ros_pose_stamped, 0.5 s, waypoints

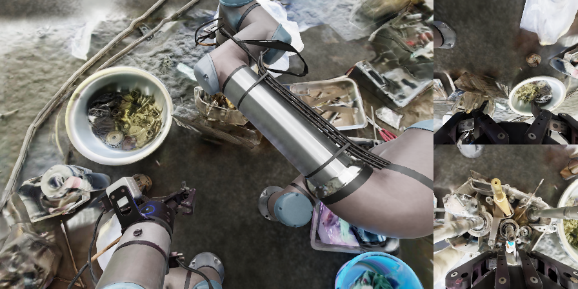R 521 -341 249, -3 8 -100, 59 81 5, 19. L 335 37 409, 38 -27 -89, 60 80 1, 87. Camera 277 -51 899, 10 -16 -98, -67 -74 5
right_pose: {position: {x: 0.5207, y: -0.3414, z: 0.2487}, orientation: {x: -0.308, y: -0.950, z: -0.034, w: 0.026}}
right_gripper: {position: 0.0188}
left_pose: {position: {x: 0.3354, y: 0.0369, z: 0.4087}, orientation: {x: 0.309, y: 0.921, z: -0.070, w: 0.228}}
left_gripper: {position: 0.0873}

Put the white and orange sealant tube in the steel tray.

right_pose: {position: {x: 0.4554, y: -0.4787, z: 0.3884}, orientation: {x: -0.307, y: -0.945, z: 0.001, w: -0.115}}
right_gripper: {position: 0.0003}
